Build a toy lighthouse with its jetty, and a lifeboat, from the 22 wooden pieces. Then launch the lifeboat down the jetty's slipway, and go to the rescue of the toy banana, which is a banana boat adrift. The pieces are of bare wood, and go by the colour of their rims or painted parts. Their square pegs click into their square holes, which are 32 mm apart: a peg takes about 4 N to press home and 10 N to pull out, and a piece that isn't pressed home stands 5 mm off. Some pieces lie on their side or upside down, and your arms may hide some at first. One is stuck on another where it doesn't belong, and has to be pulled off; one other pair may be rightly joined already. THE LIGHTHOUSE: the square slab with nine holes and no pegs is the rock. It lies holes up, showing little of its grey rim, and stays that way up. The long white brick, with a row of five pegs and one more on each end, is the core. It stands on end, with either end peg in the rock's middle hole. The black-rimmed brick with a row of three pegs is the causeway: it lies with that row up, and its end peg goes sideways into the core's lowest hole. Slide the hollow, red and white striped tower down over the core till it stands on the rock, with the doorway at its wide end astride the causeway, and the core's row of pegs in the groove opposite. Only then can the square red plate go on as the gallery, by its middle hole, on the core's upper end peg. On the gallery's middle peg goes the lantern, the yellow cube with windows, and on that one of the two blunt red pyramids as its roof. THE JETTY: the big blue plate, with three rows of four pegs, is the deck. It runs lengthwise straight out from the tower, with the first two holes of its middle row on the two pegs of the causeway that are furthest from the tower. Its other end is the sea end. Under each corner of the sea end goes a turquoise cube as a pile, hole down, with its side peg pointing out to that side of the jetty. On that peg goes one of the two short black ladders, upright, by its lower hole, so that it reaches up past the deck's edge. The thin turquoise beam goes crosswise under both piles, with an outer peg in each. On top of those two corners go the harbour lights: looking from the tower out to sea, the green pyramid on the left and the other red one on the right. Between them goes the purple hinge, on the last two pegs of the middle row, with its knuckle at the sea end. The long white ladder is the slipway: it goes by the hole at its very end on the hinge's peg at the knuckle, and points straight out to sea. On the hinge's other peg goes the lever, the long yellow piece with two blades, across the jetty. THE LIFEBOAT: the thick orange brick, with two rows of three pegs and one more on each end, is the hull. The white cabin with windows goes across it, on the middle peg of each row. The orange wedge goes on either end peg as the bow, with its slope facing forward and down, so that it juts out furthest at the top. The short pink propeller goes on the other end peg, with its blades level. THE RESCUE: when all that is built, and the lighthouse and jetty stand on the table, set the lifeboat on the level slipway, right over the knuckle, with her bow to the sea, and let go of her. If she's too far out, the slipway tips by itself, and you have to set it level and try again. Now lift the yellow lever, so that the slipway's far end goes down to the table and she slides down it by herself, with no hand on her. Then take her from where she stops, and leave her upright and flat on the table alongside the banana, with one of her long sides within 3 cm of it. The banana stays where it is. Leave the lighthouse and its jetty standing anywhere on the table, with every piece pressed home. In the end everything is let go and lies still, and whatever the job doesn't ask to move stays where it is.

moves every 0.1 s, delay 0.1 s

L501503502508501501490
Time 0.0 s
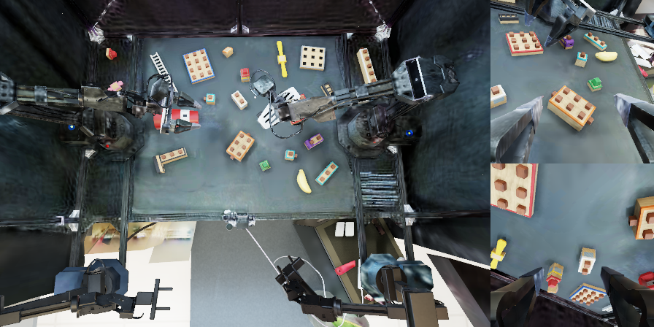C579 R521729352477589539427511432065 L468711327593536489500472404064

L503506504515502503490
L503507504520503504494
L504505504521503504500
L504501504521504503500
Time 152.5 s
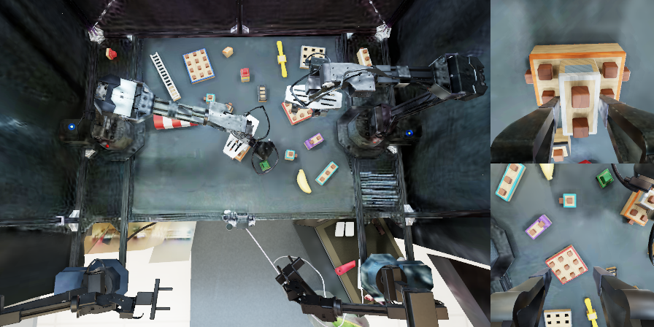C579 R547706335497600499401497514047 L489750321493600505444500417031

R501502502 L502503502
R501502502 L501504502
R501502502 L499511501500500501490
R501502502 L496520500500501503490
R501502501 L497516501
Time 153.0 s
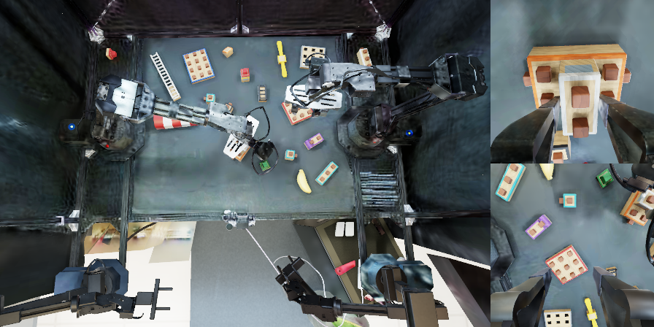C579 R547706335497600499401497514047 L489751321493600505444500417031

R501502502 L495516501501500503490
R501502502 L493519500501500505490
R501502502 L494516501500500504490
R501502502 L494516501500500504490
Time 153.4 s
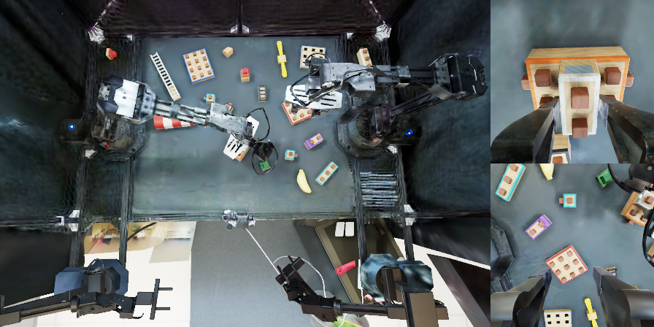C579 R547706335497600499401497514047 L489752321493600505443500418031

R501503502 L494515500500501504490
R501502501 L494515500500500504490
R501502502 L494515501500500504490
R501503502 L493516500500500504490
R501501502 L495515501500500503490
R501501502 L495515501500500504490
R501502502 L498506501501500501490
R501502502 L504496501501501498490
R501501502 L504497502
R501502502
R501502502 L502499500
R500502502 L502499501
R501502501 L502499500
R500502501 L502499501
R500502501 L503498501
L502499501
R501502501 L502499501
R501502501 L502499501
hold
R501502502 L502499501
R501501501 L502499500
L502499501
L502499501
L502499501
R513501500 L503485501
R526502498500500498500 L505470500500502498490
R534502498 L512466508500507498490
R536502498 L520468515499512498490
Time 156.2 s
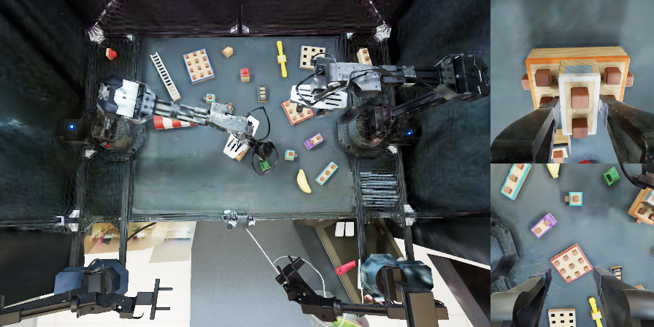C579 R554706335498600499401498514047 L489749321491599506441499420031

R524502498 L526475522499516498490
R512502498 L527485526500517498490
R503502498 L525491526500518499490
R501502499 L525492525500518499490
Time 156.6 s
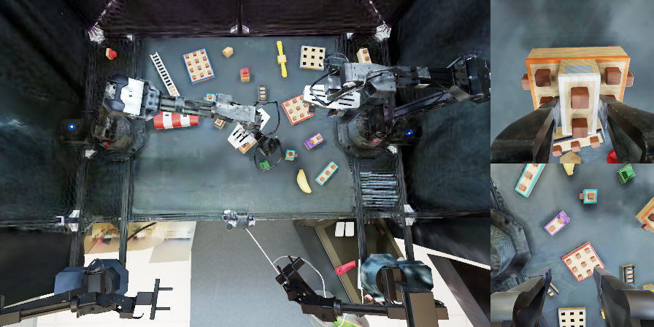C579 R560706335498600499401498514047 L497743330493600507424499435031

R501502499 L524493526500518499490
R501502499 L522492526499519498490
R500501498 L521492526499519498490
R500501498 L521493528500519498490
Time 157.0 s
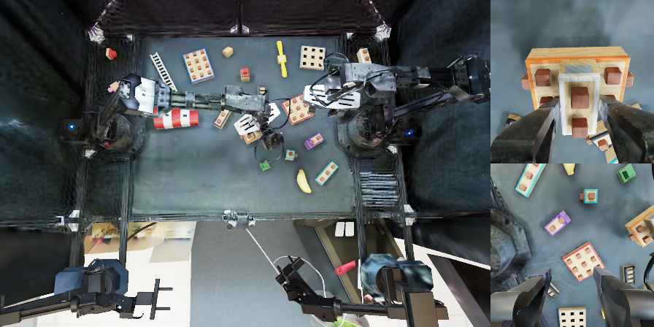C579 R560706335498600499401498514047 L504743339495600507410498455031

R501501498 L520493527500519499490
R500501499 L518494528500519499490
L516494528500518498490
L515495528500519498490
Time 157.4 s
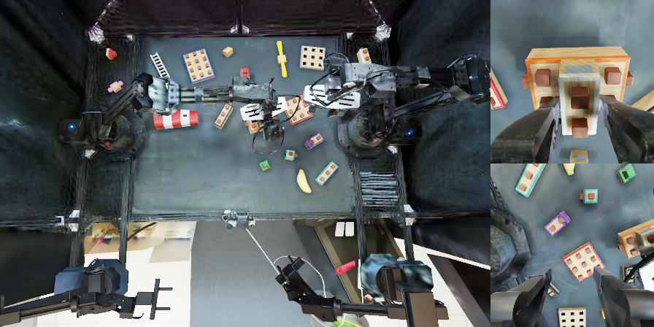C579 R560706335498600499401498514047 L510744349496600508402498479031

R500501498 L513501527500517498490
R501502498 L511505524500514498490
L508504516500508498490
L505504509500504498490
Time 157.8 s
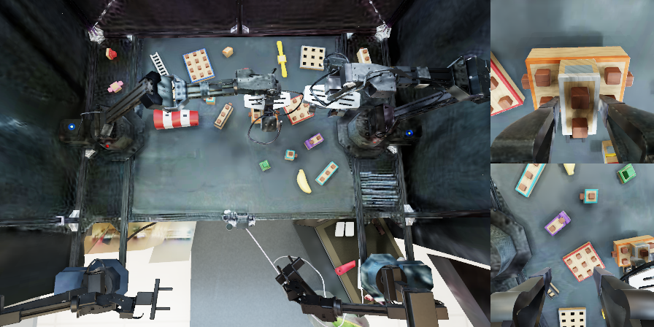C579 R560706335498600499401498514047 L513747358497600508400498496031

L503504505
R500501498 L501506503500501499490
L499506502
L500502503
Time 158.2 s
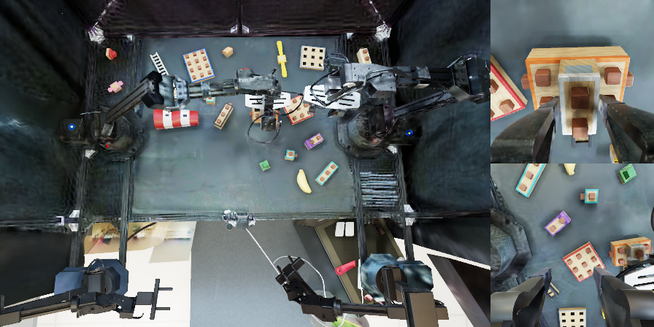C579 R560706335498600499401498514047 L514750358499600508400499498031

L500502501
L500502501
L499503502
L500503501
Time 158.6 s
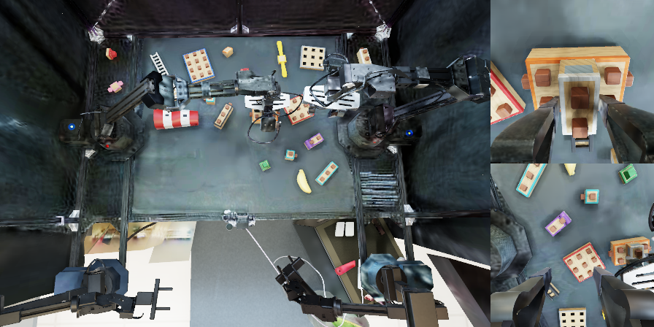C579 R560707335499600499401499514047 L514752358499600508400499498030

L500503502499500500490
L500502503500499500490
L500502502
L499502501
L500501501
L499502502
L499502502
L499501501
L499503503
L499502501
L499503501
L499501502
L499503501
L499502501
L499502502
R497503515500499499506 L499502502499499501519
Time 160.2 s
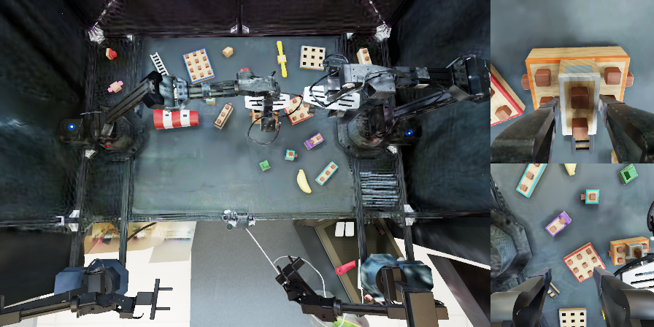C579 R560707335499600499401499514047 L514752358499600508400499497030

R494508529500498498506 L500501502499499500519
R492510540500498497500 L500500502499499500513
R495511543500498497500 L501487503500499499500
R498511543499497497500 L502476504501499498500
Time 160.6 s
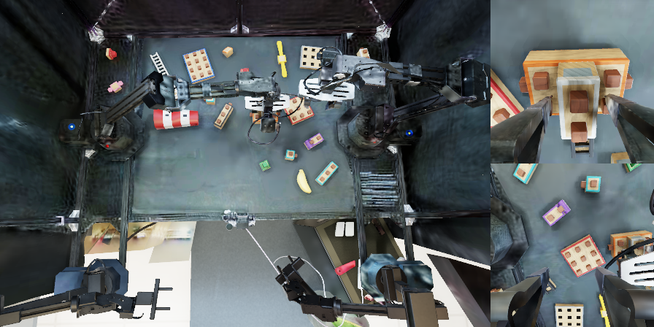C579 R558710345503600499401503510052 L514753358498600508400498497048

R500509540499498498500 L504466505501500497500
R503509540499498499500 L495463510500498497500
R506509541499497499500 L485465515500496498500
R508509540499497499500 L480465518499496498500
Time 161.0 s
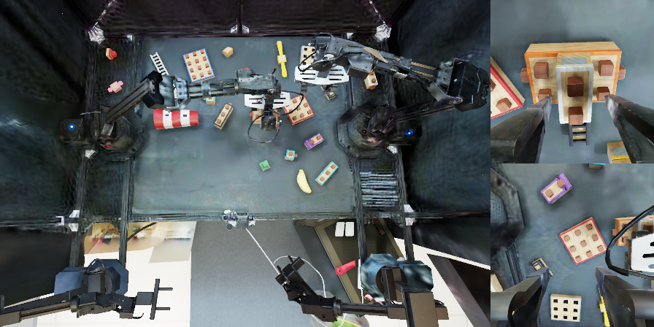C579 R559714359506600497400506505052 L512747359497600509400497496048

R511510540498498498500 L473470520499495499500
R512508539498497499500 L467475520499495499500
R515508538498498499500 L467477518499495498500
R517508538498498500500 L465481515499495498500
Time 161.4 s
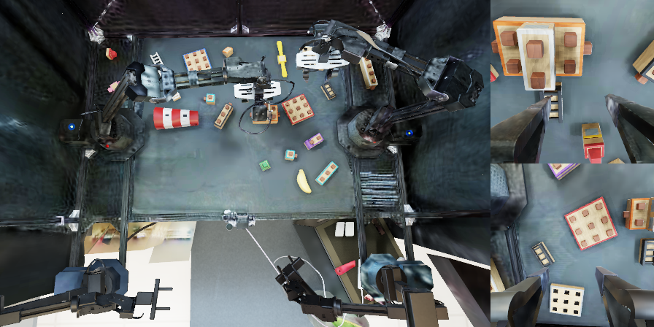C579 R563718372509599494400509501052 L502741365496600508401497491048

R520509537498498500500 L462484515499495499500
R520509535498498500500 L463486512499495499500
R523509534498498501500 L476489509499496499500
R525509532498498501500 L489490506
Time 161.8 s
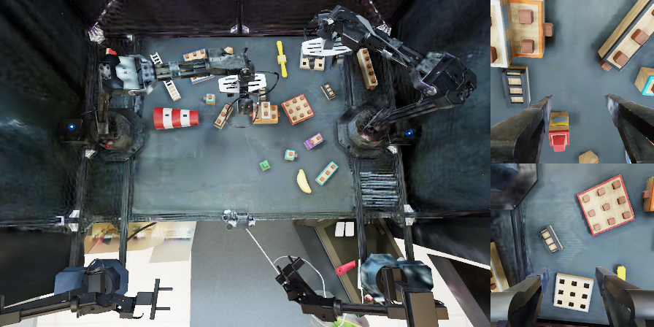C579 R570721384511599491401510496052 L490739368495600507401496486048

R525508532498498501500 L496493502
R528509529498498501500 L499493500
R530509528497498502500 L498492501
R530509526497498502500 L499492501
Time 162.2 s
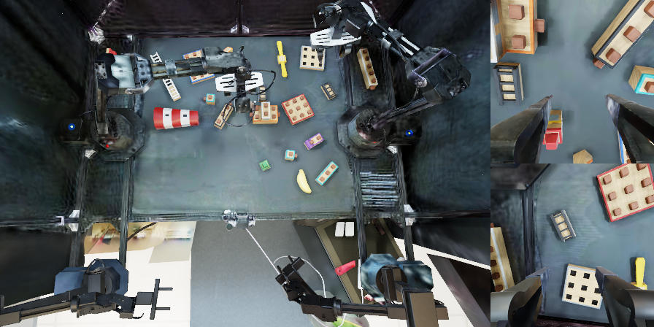C579 R579725393511598487401510492052 L489738368495600507401496485048

R532509525498498502500 L499492502
R534509523498498502500 L499495502
R534508522498498502500 L499494502
R536508519498498503500 L499494502
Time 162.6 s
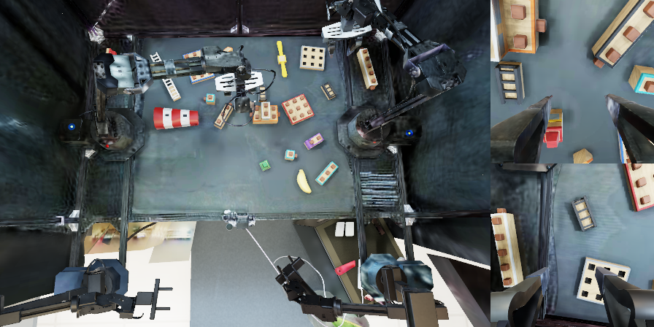C579 R590730401510598482401508489052 L489738368495600507401496485048

R537509517497498503500 L499494502
R537508515498499503500 L500494502
R537509513498498503500 L499496502
R536509511499498504500 L499495502
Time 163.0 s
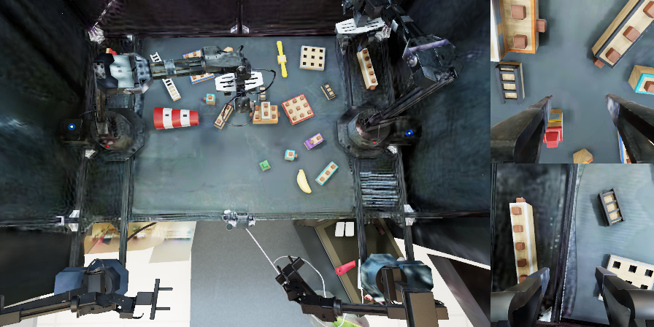C579 R602734406508597478401505485052 L489738368495600507401496485048

R534508509499499504500 L500494502
R526504507500500503500 L499495502
R518506504500499502500 L499494502
R517511502 L499495502
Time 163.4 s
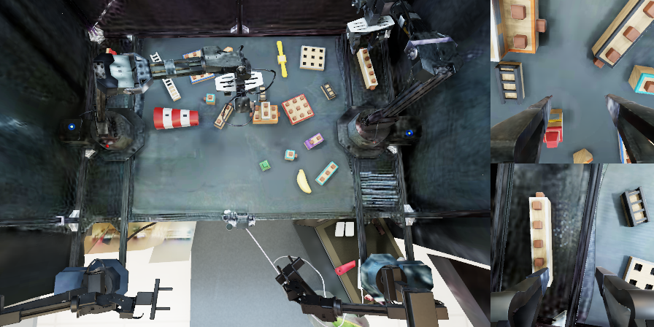C579 R610736408506597476402501481052 L489738368495600507401496485048

R519513502500502501500 L499494501
R500500500500500500500 L500500500500500500500
R500500500 L500500500
R497493501
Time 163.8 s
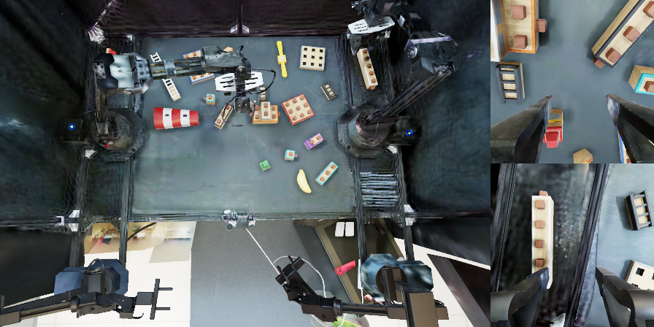C579 R610737408506597474402500479052 L489738368496600507401497485048

R498494502
R497494503
R499495503
R499496503
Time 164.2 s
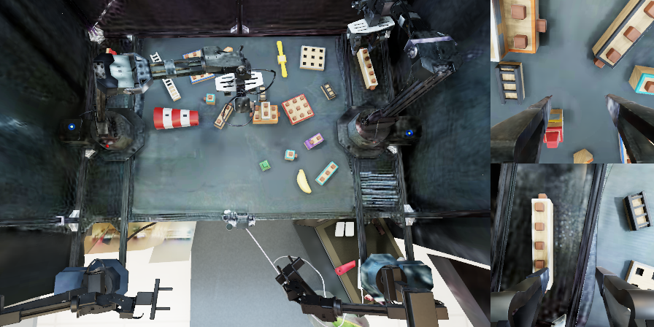C579 R610736407506596474402500480052 L489738368496600507401497485048

R499496503
R497497492
R495500480 L500498499
R508508479501500501500
R521519482
R530523487
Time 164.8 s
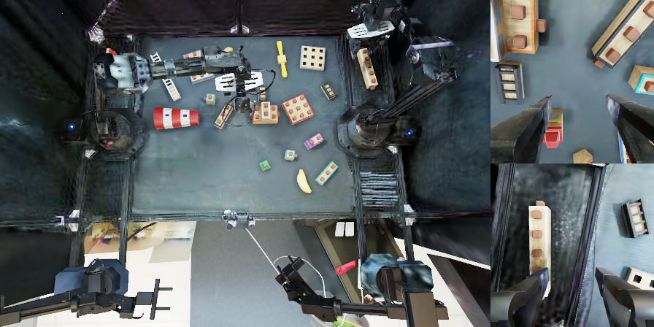C579 R611739403506597475402500479052 L489738368495600507401496485048

R534525486499501501500
R532526485
R530525485499500501500
R519518488
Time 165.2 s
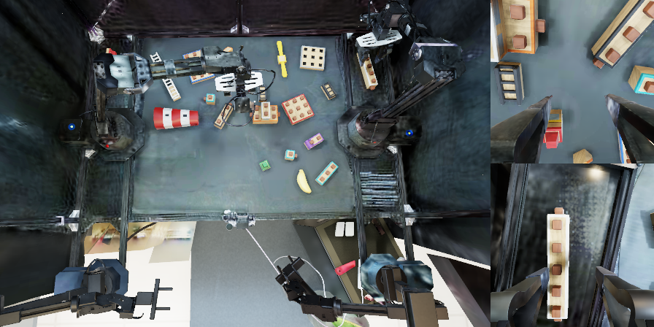C579 R622747400505597476402500479052 L489738368495600507401496485048

R513517489
R508519488
R508519488
R508516489499500502500
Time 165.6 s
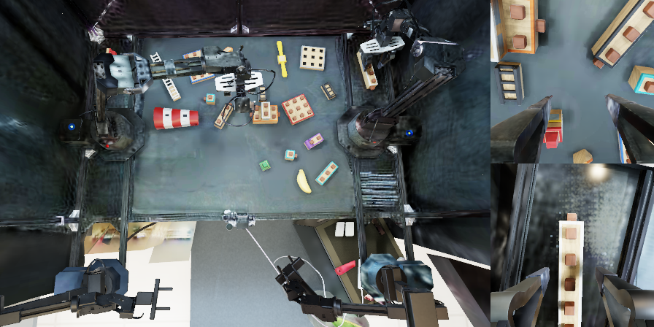C579 R626752398505597476402500479052 L489738368495600507401496485048

R506513490
R504512491
R501511491
R501511491499501500500
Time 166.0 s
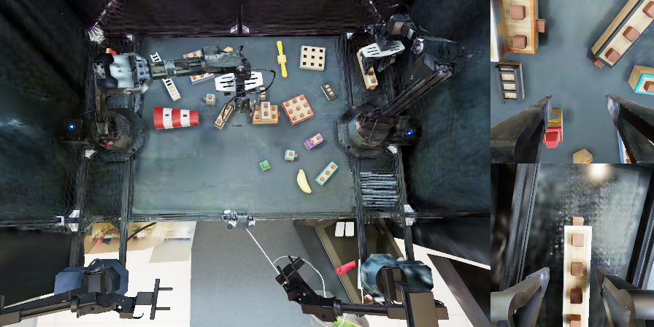C579 R627755397504597476402499479052 L489738368496600507401497485048

R502511491
R501511492
R500509492
R502506493
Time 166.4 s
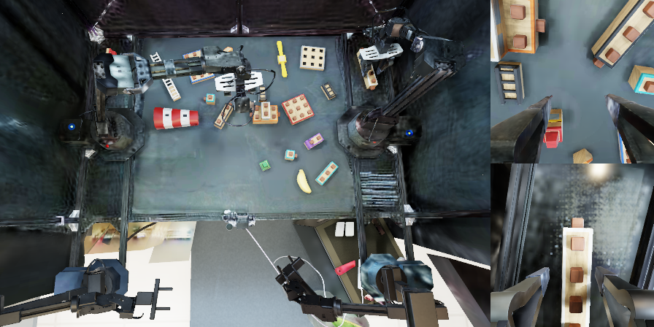C579 R627758397504597477402499478052 L489738368496600507401497485048

R501504492
R501503492498502500467
R501503492498502500467
R501502493498501501479
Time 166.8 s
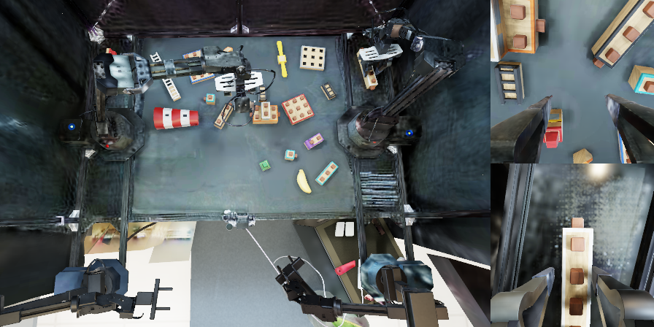C579 R628758397504597476402499479031 L489738368496600507401497485048

R501502492498501501489
R500502493498501501489
R501503493498501501489
R502503494
R502502493
R502502494
R502503493
R501503494
R501503493
R501502493
R502502493
R501503493
R501502493
R502503493
R501502494
R502503493
R501490496500500501490
R501476499
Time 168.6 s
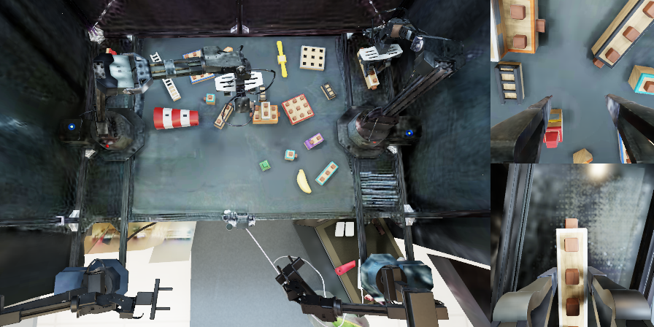C579 R628758396504597476402499479031 L489738368495600507401497485048

R491461496501497500490
R481451495502495500490
R469450492502489500490
R462452492502486500490
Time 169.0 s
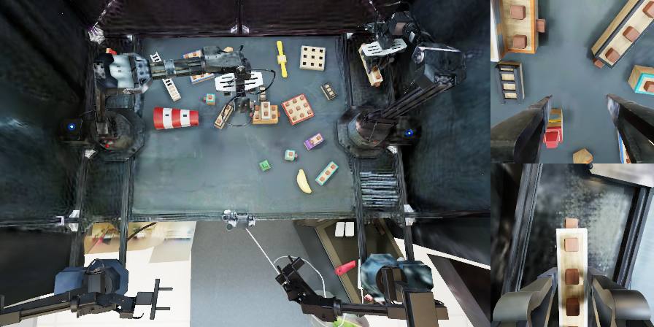C579 R623744394506597476404499473031 L489738368495600507401497485048

R460462499501486500490
R461471506501486500490
R466479508500488500490
R466485513500488501490
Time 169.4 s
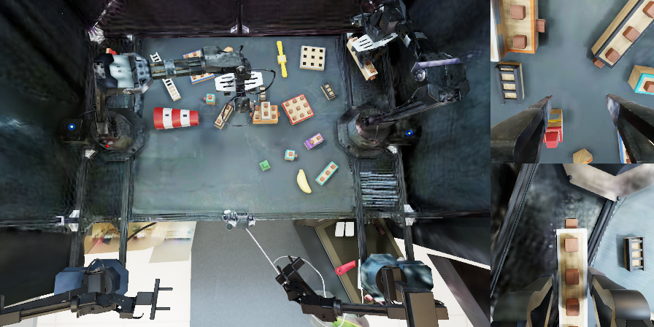C579 R609733395511597478410500457031 L489738368495600507401497485048

R466490517500489501490
R464493518501489501490
R463494518501489501490
R462496517501489500490
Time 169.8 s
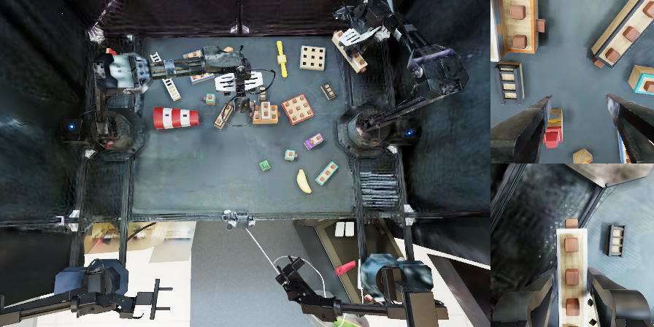C579 R597730401513597480417500445031 L489738368495600507401497485048

R462498515500490500490
R461498513500490500490
R461499512500490500490
R460500511501490501490
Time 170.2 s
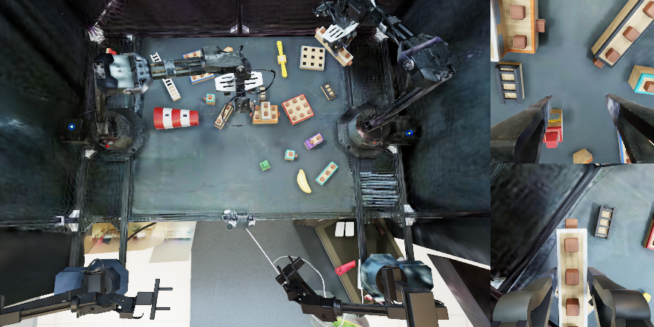C579 R583730405516597482424500435031 L489738368495600507401497485048

R460500509501491501490
R459501508501491501490
R460501508501491501490
R460502508500492501490
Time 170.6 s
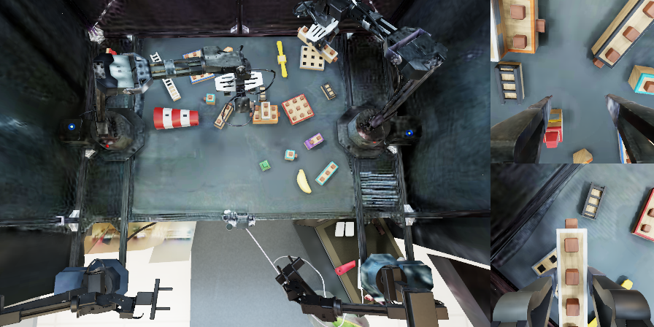C579 R569731408518597484432501426031 L489738368495600507401497485048

R460502509500493501490
R461502510501493501490
R461505510501494501490
R461506511501494501490
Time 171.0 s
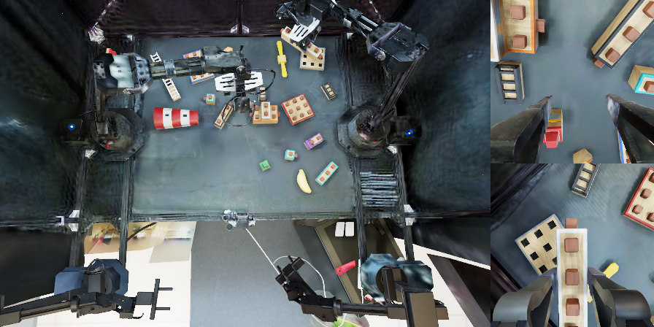C579 R555734411520597485439501421031 L489738368495600507401497485048

R462506511501495501490
R462507510501495502490
R461509510501495502490
R463509509501496502490
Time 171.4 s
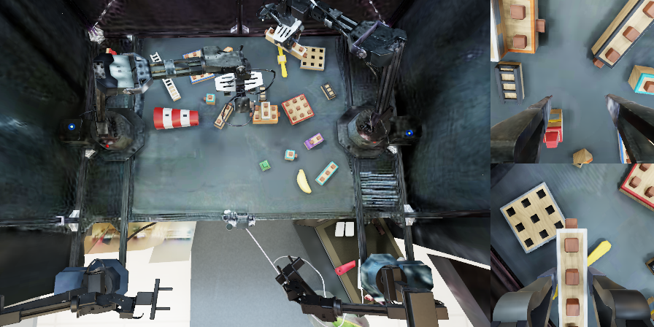C579 R542738414521597487444501417031 L489738368495600507401497485048

R463511507500496501490
R464512507501496501490
R464512505501495502490
R469515504501496502490
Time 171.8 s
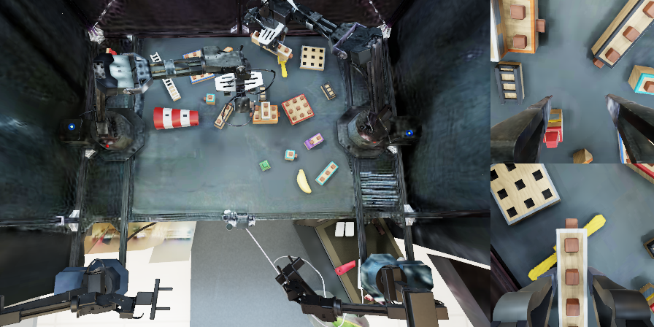C579 R529745416522597488448501414031 L489738368495600507401497485048

R475514502501497502490
R480512502501497502490
R485507502
R491504502
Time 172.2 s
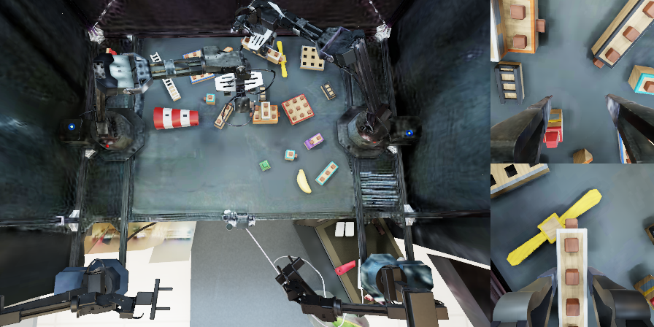C579 R522752416522597488451500413031 L489738368495600507401497485048

R497504501
R498503501
R500504500
R501503498
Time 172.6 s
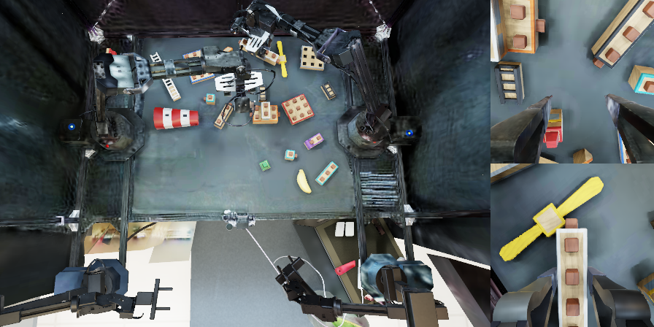C579 R521755417521597489452501413031 L489738368495600507401497485048

R502503499
R501503499
R501504499
hold
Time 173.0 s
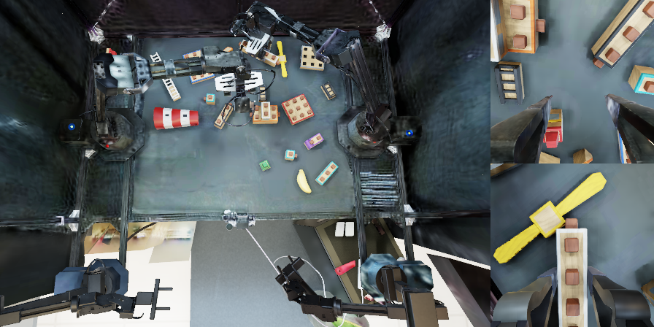C579 R521758417521597489452501413031 L489738368495600507401497485048

R501497499
R501496499
R501495499
R502496499
R500495499
R500495499
R501495499
R501495499
R501495499
R501496499
R501496499
R501496499
R501495500
R501495500
R501496499
R501496499
R500495499
R501495499
R500495499
R501495499
R501495499
R501495499
R501496499
R501495499
R501496499
R501495499
R501495499
R501495499
R500496498
R501496499
R501496500
R500495499
R500495499
R501495499
R501496499
R501496499
R501496499
R502496499
R501495500
R501495499500500500517
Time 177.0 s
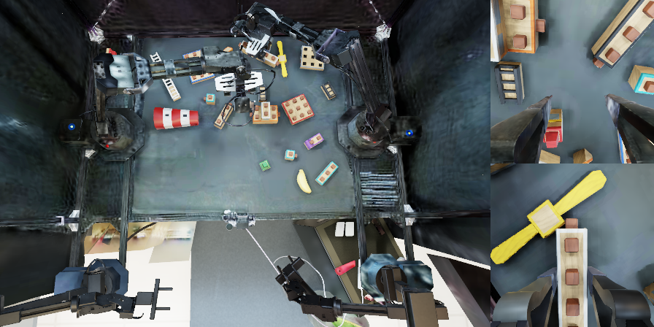C579 R521758417521597489452501413031 L489738368495600507401497485048

R501496499500500500517
R500495499500500500513
R500496500
R500494501
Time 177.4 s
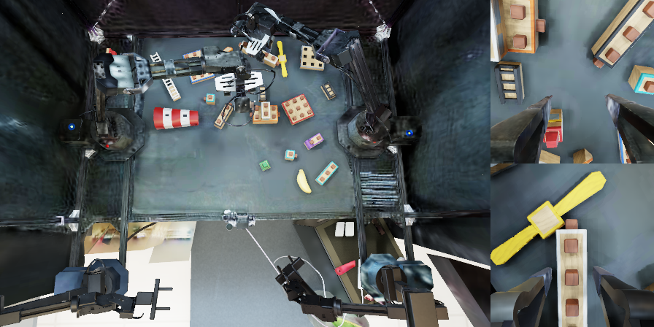C579 R521758417521597489451501413047 L489738368495600507401497485048

R500495500
R500496500
R498486504
R497477508501499500500
R505461503
R514454495501500500500
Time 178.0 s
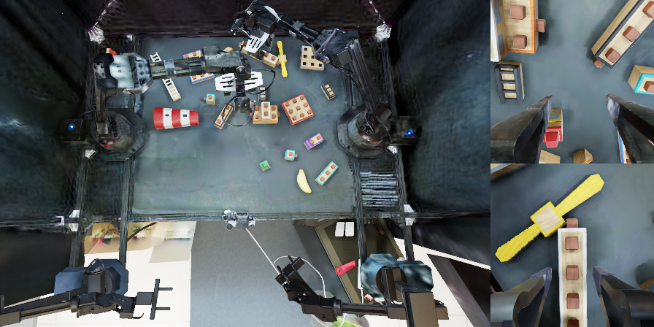C579 R522755417523597488451501413047 L489738368495600507401497485048

R524447486502500502507
R530447478502500502507
R537452476
R541457476501500502500
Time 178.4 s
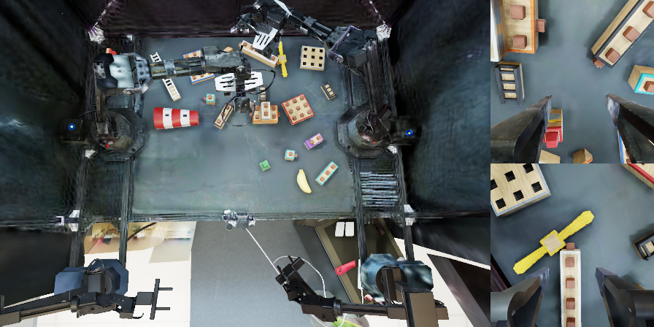C579 R530740410523597489451501413053 L489738368495600507401497485048

R538460491
R535463504500500501500
R516484518
R500502523499501500500
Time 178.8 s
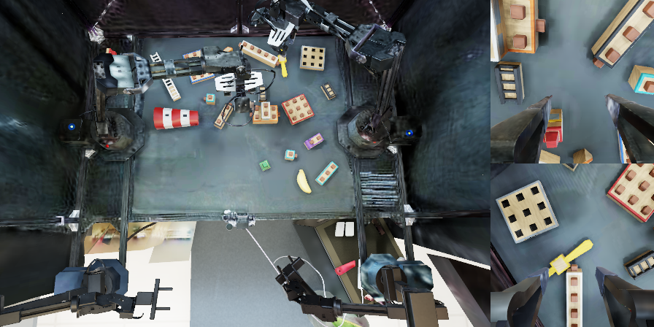C579 R541730409523597488451501413053 L489738368495600507401497485048

R488511525
R488510519
R492509516
R497509512
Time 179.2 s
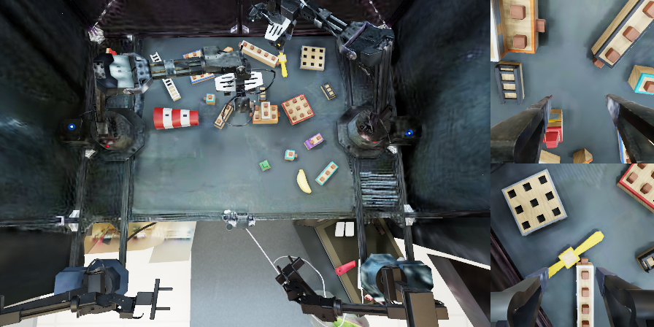C579 R537735415524596488451501413053 L489738368496600507401497485048

R498510511
R499508509
R499506509
R499503508
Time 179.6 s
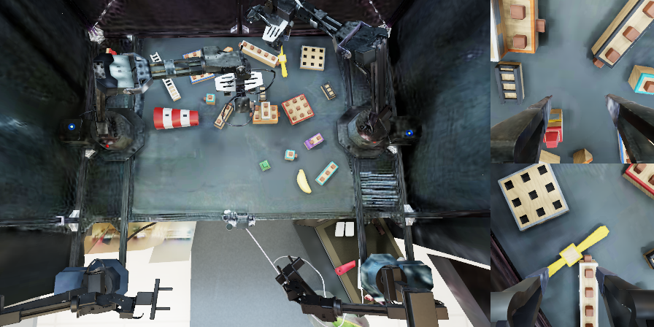C579 R536740416524596487451500413053 L489738368496600507401497485048

R500503509
R499502508
R499502509
R500501507
